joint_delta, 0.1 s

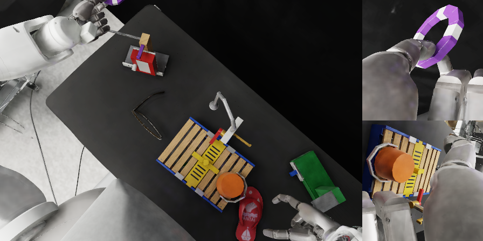R joints 114 -70 -28 101 -55 48 -8, 348 -230 242, -63 37 -69, -76 -8 65, 94, tips -57 -47 198, -57 -158 195, -19 -80 96, 0 -82 92, 20 -87 81. L joints 33 -93 42 95 61 -25 7, 493 553 283, 100 -2 6, 7 12 -99, 8, tips -38 92 190, -37 106 191, -17 78 100, 1 80 93, 21 83 84. Camera 261 25 998, 15 14 -98, 68 -73 0

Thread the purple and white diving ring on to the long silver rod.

R500500500500500500500501 L491492490487482522498492t500500500i500500500r500500500
